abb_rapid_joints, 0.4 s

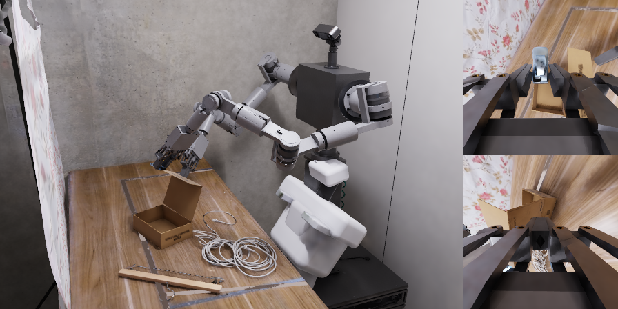R joints 145 -90 -100 -73 23 76 87, 630 -6 166, 56 48 -68, -54 -42 -73, 0. L joints 11 74 -43 -58 -61 70 18, 741 119 282, 44 -47 -77, -87 -43 -24, 27. Camera 1024 1677 891, -32 -88 -34, -94 34 0
T_ROB_R: MoveAbsJ [144.9,-89.9,-99.7,-73.4,23.4,75.7,86.7], vmax, fine, tool0;
T_ROB_R: g_MoveTo 0.0;
T_ROB_L: MoveAbsJ [10.7,74.2,-42.8,-57.5,-60.9,69.5,18.2], vmax, fine, tool0;
T_ROB_L: g_MoveTo 26.9;

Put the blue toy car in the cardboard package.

T_ROB_R: MoveAbsJ [146.1,-91.0,-100.0,-70.1,22.3,72.8,85.3], vmax, fine, tool0;
T_ROB_L: MoveAbsJ [10.2,76.2,-49.2,-31.0,-72.7,63.3,38.9], vmax, fine, tool0;
T_ROB_L: g_MoveTo 13.7;
